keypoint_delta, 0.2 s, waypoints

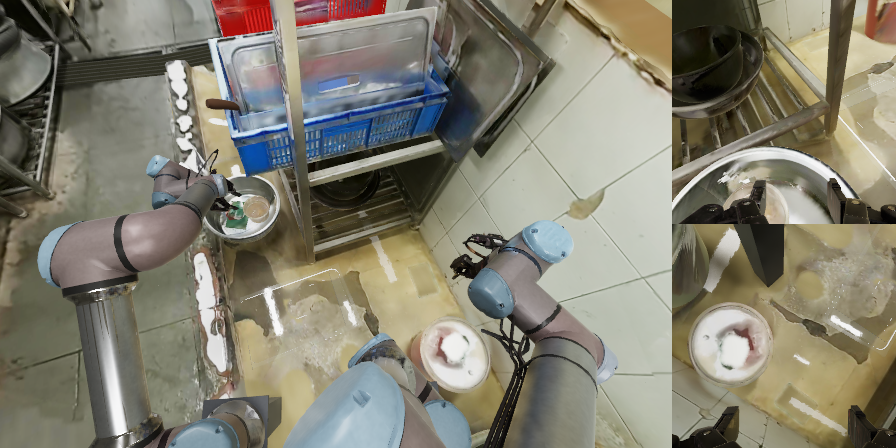R 383 766 203, 0 100 0, -77 0 63, 87. L -361 1028 606, 63 78 4, -8 12 -99, 53. Camera 1427, 3 89 45, 100 -3 0

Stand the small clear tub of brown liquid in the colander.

R500499501504501497497501503 L499493497499500505498500496
